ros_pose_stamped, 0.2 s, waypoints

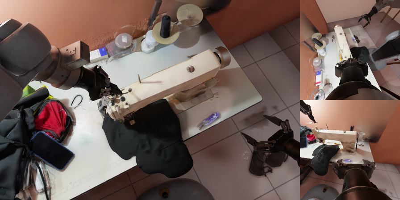R 298 -344 173, 77 21 -60, 26 -97 -1, 102. L 513 45 290, -10 -49 -86, -98 21 0, 4. Camera 271 37 878, 30 -11 -95, -34 -94 0
right_pose: {position: {x: 0.2981, y: -0.3445, z: 0.1730}, orientation: {x: -0.887, y: -0.115, z: -0.442, w: 0.062}}
right_gripper: {position: 0.1018}
left_pose: {position: {x: 0.5127, y: 0.0452, z: 0.2896}, orientation: {x: 0.605, y: -0.752, z: 0.164, w: 0.202}}
left_gripper: {position: 0.0036}

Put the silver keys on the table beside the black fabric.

left_pose: {position: {x: 0.5045, y: 0.0703, z: 0.2893}, orientation: {x: 0.611, y: -0.748, z: 0.166, w: 0.201}}
left_gripper: {position: 0.0000}
